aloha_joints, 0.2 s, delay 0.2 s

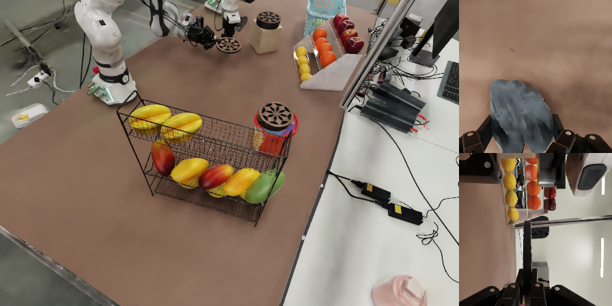R joints 64 37 26 -130 -102 78 72, 266 -56 141, 100 7 0, 0 0 100, 10. L joints -39 20 -19 -142 18 160 -78, 229 125 19, -1 1 -100, 7 -100 -1, 75. Camera 855 -1143 871, -23 54 -81, 88 47 6
[-0.680, 0.354, -0.334, -2.477, 0.321, 2.784, -1.358, 0.86, 1.122, 0.639, 0.452, -2.271, -1.780, 1.357, 1.257, 0.12]

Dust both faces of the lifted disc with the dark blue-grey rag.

[-0.724, 0.399, -0.295, -2.469, 0.367, 2.830, -1.398, 1.00, 1.122, 0.639, 0.452, -2.271, -1.779, 1.357, 1.257, 0.00]
